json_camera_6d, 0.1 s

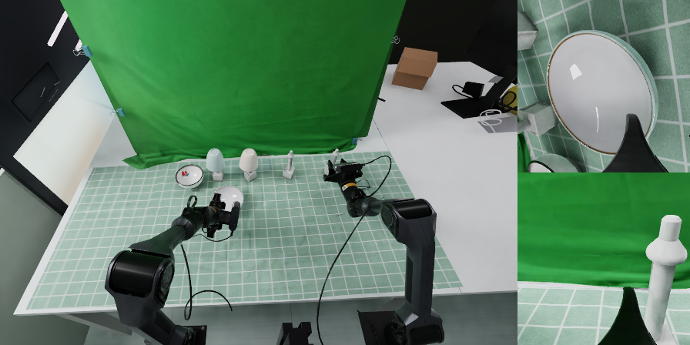R 307 -37 1005, -13 -69 72, 99 -12 7, 45. L -136 150 908, 13 12 98, -15 98 -10, 41. Camera 855, -2 -63 -77
{"right": {"position": [0.307, -0.037, 1.005], "rotation": [-0.036, -0.719, -0.694, 0.991, -0.117, 0.069], "gripper": 0.045}, "left": {"position": [-0.136, 0.150, 0.908], "rotation": [0.980, 0.139, -0.144, -0.154, 0.983, -0.104], "gripper": 0.041}}

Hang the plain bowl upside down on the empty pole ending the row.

{"right": {"position": [0.308, -0.032, 0.988], "rotation": [-0.048, -0.770, -0.637, 0.991, -0.117, 0.067], "gripper": 0.045}, "left": {"position": [-0.133, 0.152, 0.925], "rotation": [0.980, 0.140, -0.142, -0.155, 0.983, -0.096], "gripper": 0.040}}
